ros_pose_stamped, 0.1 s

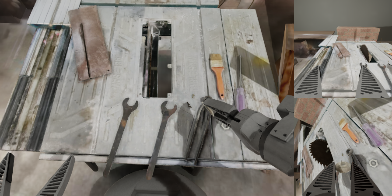R 486 -134 82, 58 33 -75, -42 -66 -62, 47. L 332 268 165, 92 1 -39, 1 -100 -1, 119. Camera 317 40 551, 39 3 -92, 4 -100 -1
right_pose: {position: {x: 0.4864, y: -0.1343, z: 0.0822}, orientation: {x: -0.881, y: 0.311, z: -0.233, w: 0.269}}
right_gripper: {position: 0.0474}
left_pose: {position: {x: 0.3319, y: 0.2684, z: 0.1655}, orientation: {x: -0.833, y: -0.003, z: -0.554, w: 0.007}}
left_gripper: {position: 0.1191}

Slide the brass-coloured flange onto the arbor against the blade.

right_pose: {position: {x: 0.5271, y: -0.1286, z: 0.0915}, orientation: {x: -0.867, y: 0.368, z: -0.217, w: 0.257}}
right_gripper: {position: 0.0365}
